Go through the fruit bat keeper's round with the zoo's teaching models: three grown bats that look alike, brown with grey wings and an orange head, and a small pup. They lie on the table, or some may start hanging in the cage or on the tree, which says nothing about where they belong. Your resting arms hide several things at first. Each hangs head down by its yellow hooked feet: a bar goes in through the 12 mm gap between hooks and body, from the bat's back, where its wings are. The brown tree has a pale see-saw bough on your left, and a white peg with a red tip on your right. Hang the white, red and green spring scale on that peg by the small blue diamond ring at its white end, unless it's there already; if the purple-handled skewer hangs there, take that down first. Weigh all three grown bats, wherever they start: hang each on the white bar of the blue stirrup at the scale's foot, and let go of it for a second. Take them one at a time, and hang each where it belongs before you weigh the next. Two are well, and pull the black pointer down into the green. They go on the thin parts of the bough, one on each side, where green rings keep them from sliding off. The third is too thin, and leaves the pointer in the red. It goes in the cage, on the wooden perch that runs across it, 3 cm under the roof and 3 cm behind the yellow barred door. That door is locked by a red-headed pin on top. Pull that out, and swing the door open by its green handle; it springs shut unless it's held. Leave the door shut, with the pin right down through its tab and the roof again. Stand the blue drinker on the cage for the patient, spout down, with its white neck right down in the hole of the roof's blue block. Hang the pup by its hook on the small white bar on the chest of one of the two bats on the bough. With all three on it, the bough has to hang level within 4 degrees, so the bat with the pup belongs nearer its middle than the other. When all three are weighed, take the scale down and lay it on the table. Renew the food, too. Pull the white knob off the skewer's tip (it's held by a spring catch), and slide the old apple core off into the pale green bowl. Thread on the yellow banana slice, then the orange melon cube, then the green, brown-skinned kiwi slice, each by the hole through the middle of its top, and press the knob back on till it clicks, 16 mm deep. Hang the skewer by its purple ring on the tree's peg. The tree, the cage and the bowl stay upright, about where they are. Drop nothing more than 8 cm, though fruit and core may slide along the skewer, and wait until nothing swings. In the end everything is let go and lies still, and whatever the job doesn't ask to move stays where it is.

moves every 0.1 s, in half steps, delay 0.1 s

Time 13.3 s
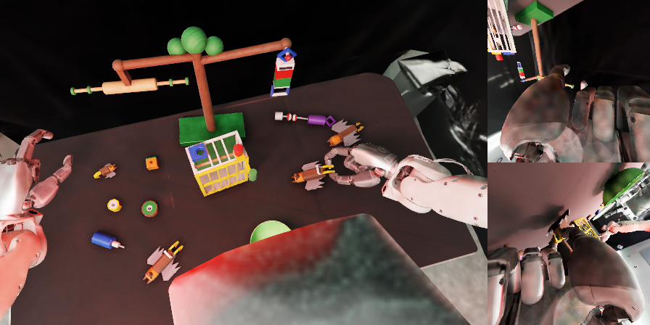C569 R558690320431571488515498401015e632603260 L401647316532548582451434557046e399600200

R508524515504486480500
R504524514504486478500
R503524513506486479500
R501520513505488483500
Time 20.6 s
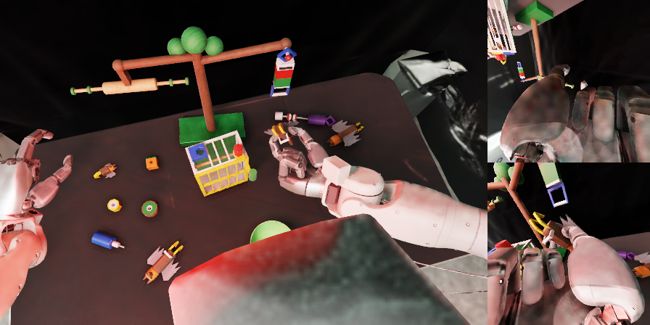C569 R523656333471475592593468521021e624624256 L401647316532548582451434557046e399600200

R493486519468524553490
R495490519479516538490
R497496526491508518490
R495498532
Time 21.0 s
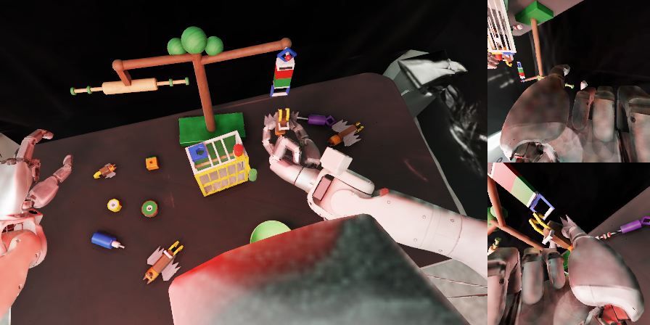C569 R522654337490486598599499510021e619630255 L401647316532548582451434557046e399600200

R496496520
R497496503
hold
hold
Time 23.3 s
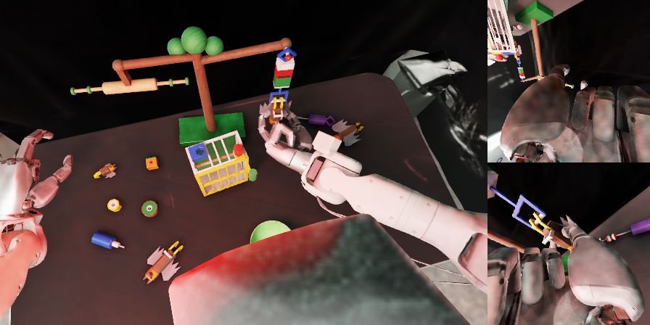C569 R520662349486486598599501514021e612635259 L401647316532548582451434557046e399600200

hold
R500500500500500500526
R500500500500500500526
R500500500500500500519
hold
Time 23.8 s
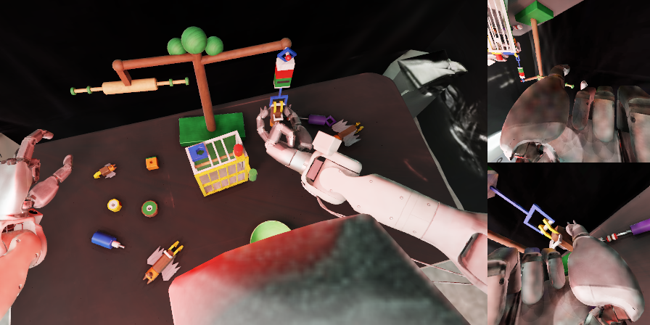C569 R520662349486486598599501514041e612635259 L401647316532548582451434557046e399600200

hold
hold
hold
R503504476
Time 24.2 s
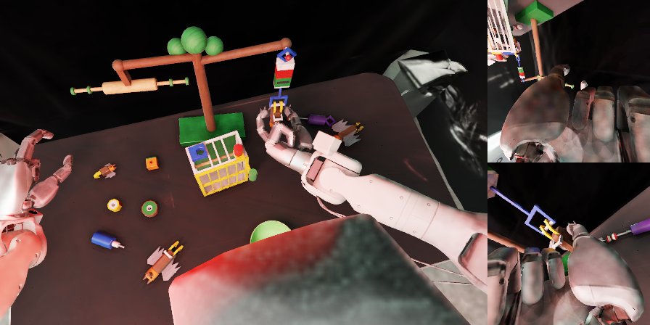C569 R520662349487486598599501514041e613634258 L401647316532548582451434557046e399600200

R507506452
R510510451
R508510459
R505506476
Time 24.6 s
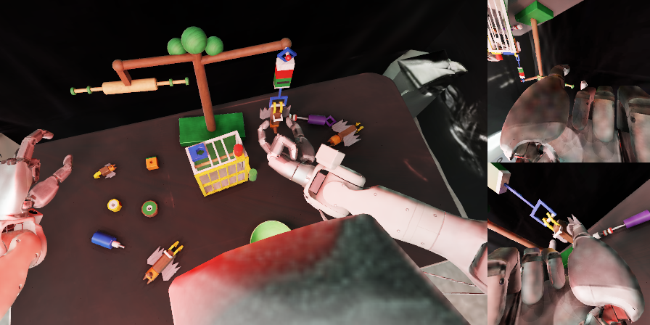C569 R521663339486485598599502514041e615634255 L401647316532548582451434557046e399600200

R502504494
hold
hold
hold
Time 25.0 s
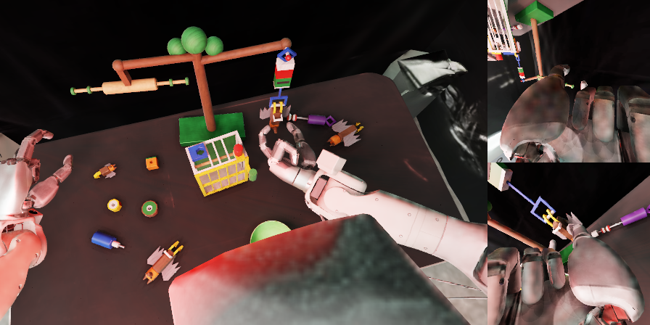C569 R521664338486486598599501514041e616634254 L401647316532548582451434557046e399600200

hold
hold
hold
hold
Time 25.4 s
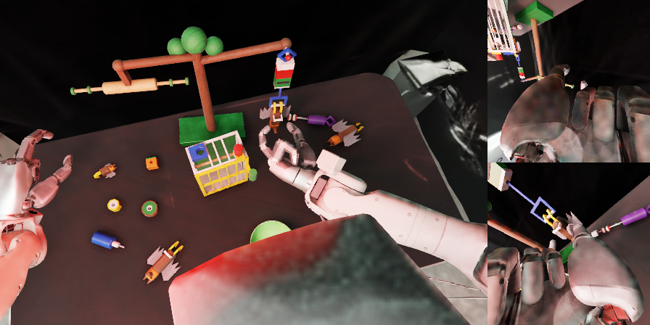C569 R521664338486486598599501514042e616634254 L401647316532548582451434557046e399600200

hold
hold
hold
hold
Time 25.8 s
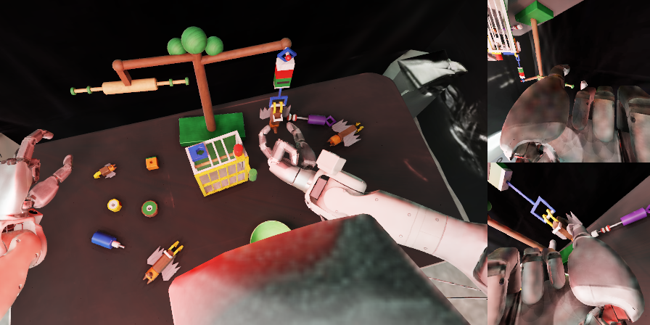C569 R521664338486486598599501514042e616634254 L401647316532548582451434557046e399600200

hold
R518508495492508498494 L520494504495500480500
R539518488484514498494 L537490508492500460500
R573528492472532503500 L567482513487500434500
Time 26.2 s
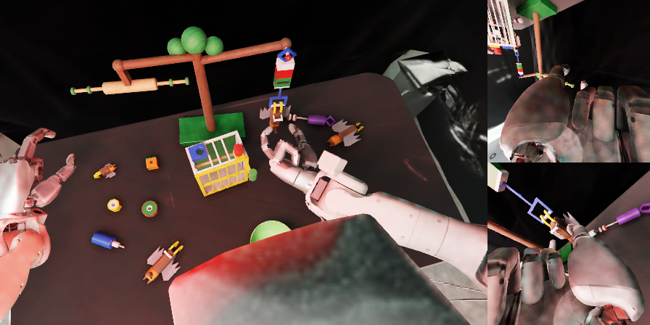C569 R525666337492491599600501509038e618634253 L404646317538545581442444559046e399600199

R598532499465550505500 L591476515483502412500
R608538508462560508500 L598474515482504403500
R612544515461568512500 L601474516480504401500
R608544514462574516500 L601474516478506400500
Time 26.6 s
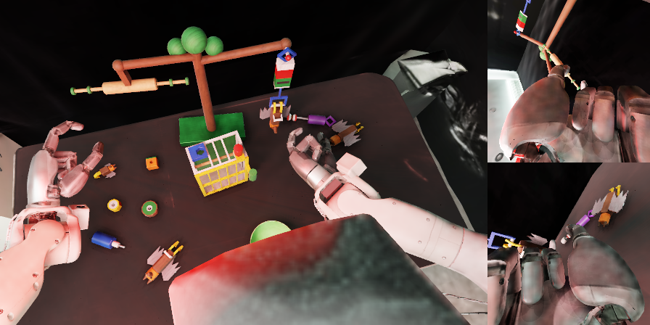C569 R548674339535520591593503463038e619635248 L425640321563518575423504564046e399602200

R607542512465578519500 L599474516478506400500
R591536507472570519500 L600474514476506400500
R574530502479560517500 L600476514476508400500
R550520500487542511500 L596476513476508402500
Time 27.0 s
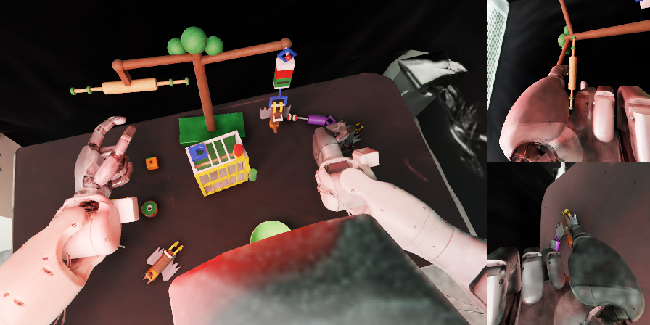C569 R569681341571543555561501420038e614641246 L446635324565479573455566560046e401607204

R529512500493528509500e467528484 L596476513474508401500
R513506499496512505500e474524480 L592480512471506403500
R501506496 L592482512471506403500
L592486512471504403500e540566528
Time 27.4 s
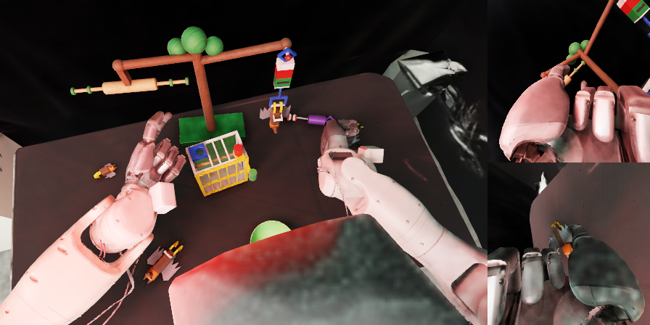C569 R573683341575548545551500414038e609644245 L468630327537452579527587541046e408618211

L592488512470504402500e551572527
L591494509467502403500
L590498511465498405500
Re491508493 L599516511458496407500
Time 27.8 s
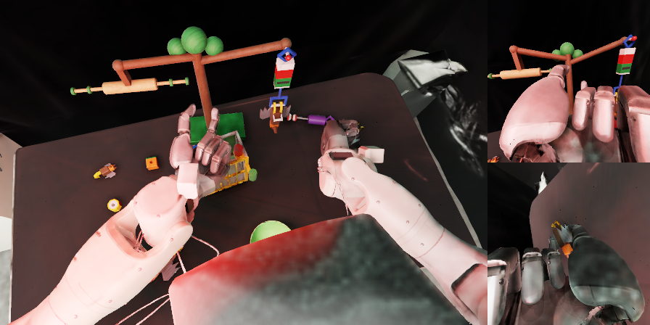C569 R573683341575548545551500414038e609645244 L485629329506457590577560523046e419631216

Re490508491 L604532513454494412500
L606554514453490433500
L604572513452490451500
L596584513453488466500
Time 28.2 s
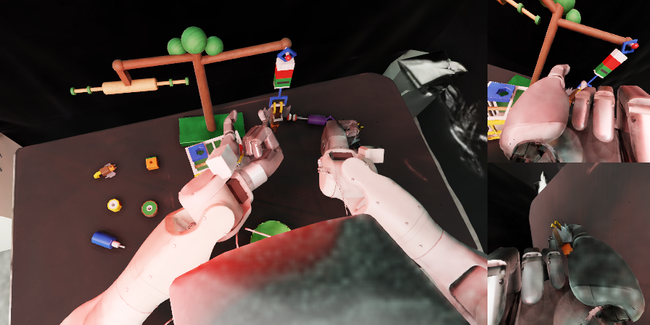C569 R573683341575548545551500414038e608645244 L509643332484499599597518516046e442644224

L590592513455488477500
L568588517462488487500
L546578521470488496500
L525554524483492501500e524480540
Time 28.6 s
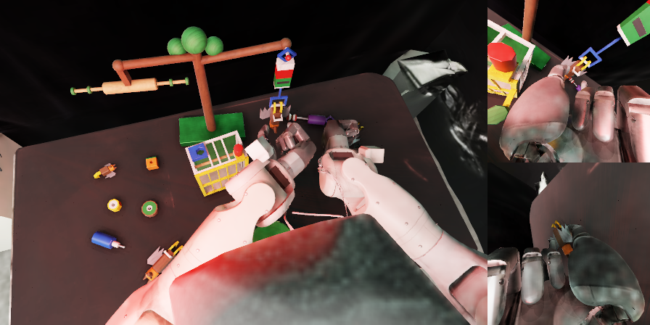C569 R573683341575548545551500414038e608646244 L521660336476525594597515521046e456647229

L509530521493496504500e499474539
L498512514
L501502504
L500500500
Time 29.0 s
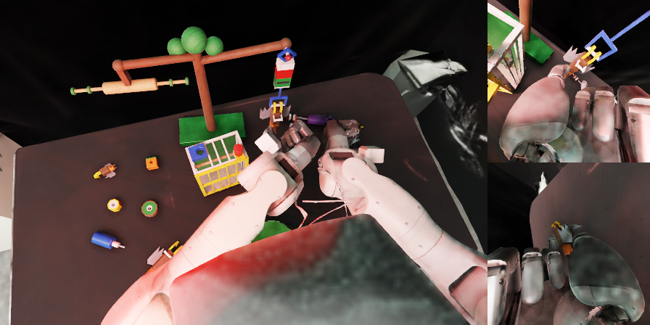C569 R573683341575548545551500414038e608646243 L522664339474528592596517522046e457643235

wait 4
Le482484518
Le465466534
L497496503
hold
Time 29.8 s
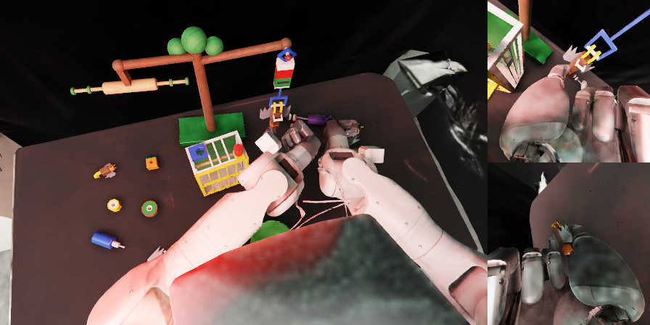C569 R573683341575548545551500414038e608646243 L522664339474527593596517522046e455641237

hold
hold
hold
hold
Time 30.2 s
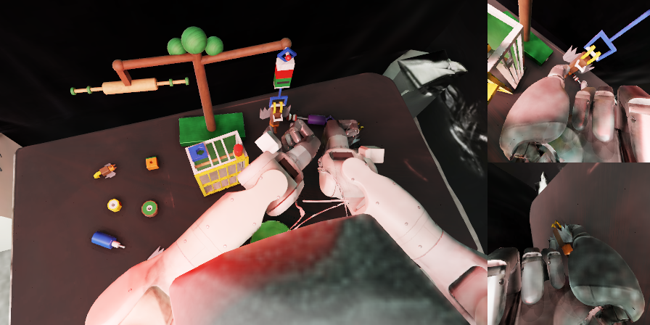C569 R573683341575548545551500414038e608646243 L522664339474528593596517522046e454640238

L495506517
L490510535
L490508535
L491508531e496472528
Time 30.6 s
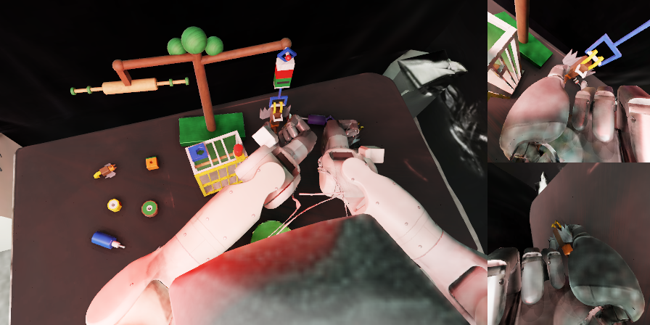C569 R573683341575548545551500414038e608646243 L520666345474528592596517522046e455637241

L495508526e494470529
L491504524
L496502513
hold
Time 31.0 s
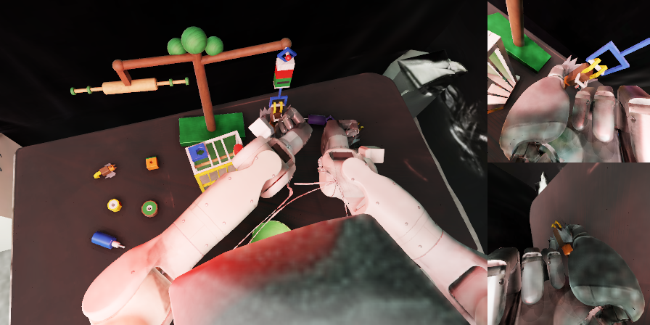C569 R573683341575548545551500414038e608646243 L519667349474528592596517522046e455635244

L500498500500500500460
L500498500500500500460
L500500500500500500482
L500502500500500500482
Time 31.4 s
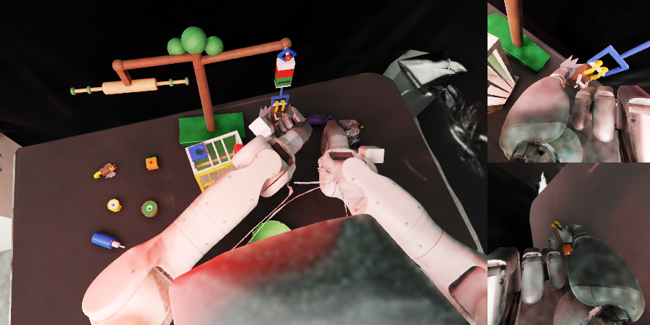C569 R573683341575548545551500414038e608646243 L519667349474528593596517522021e455634244

L500500500500500500482
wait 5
L502482501502500494490
L502464501503502490490
L502454501504502487490
L504452501502504484490e475484507
